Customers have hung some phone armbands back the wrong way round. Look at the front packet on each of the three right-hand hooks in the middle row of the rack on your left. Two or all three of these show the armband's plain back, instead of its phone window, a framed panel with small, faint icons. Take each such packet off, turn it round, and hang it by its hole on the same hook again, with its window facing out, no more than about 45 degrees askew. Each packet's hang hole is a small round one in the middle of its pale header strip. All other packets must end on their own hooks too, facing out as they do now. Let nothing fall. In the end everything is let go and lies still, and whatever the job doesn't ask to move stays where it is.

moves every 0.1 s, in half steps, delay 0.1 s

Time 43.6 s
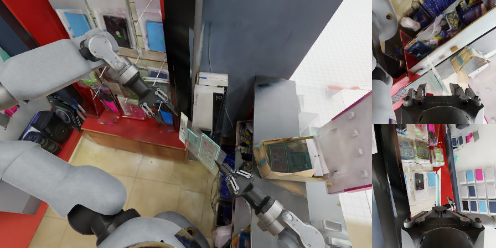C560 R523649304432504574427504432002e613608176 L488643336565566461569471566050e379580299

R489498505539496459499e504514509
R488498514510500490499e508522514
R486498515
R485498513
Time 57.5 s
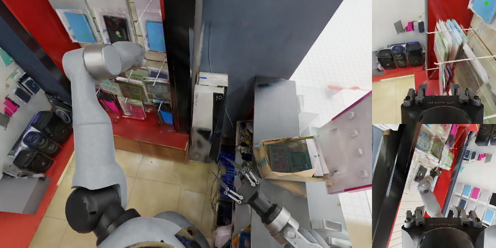C560 R527649300432503573430528434060e611617164 L392694441435570530537495593050e437587345

hold
hold
hold
hold
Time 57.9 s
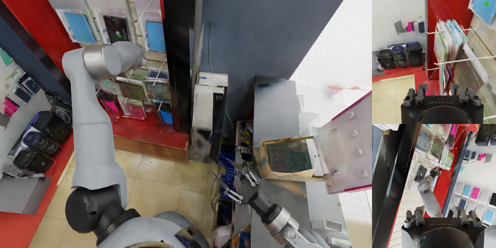C560 R527649300432503573430528434060e611617164 L392694441435570530537495593050e437587345

hold
hold
hold
hold
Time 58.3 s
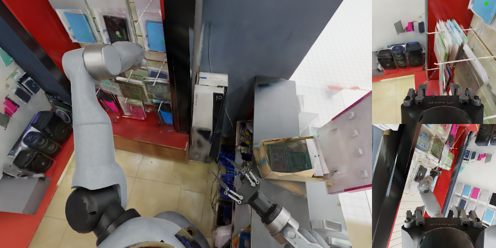C560 R527649300432503573430528434060e611617164 L392694441435570530537494593050e437587345

hold
hold
hold
hold
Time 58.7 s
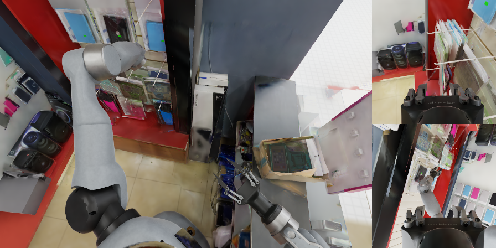C560 R527649300432503573430528434060e611617164 L392694441435570530537494593050e437587345

done
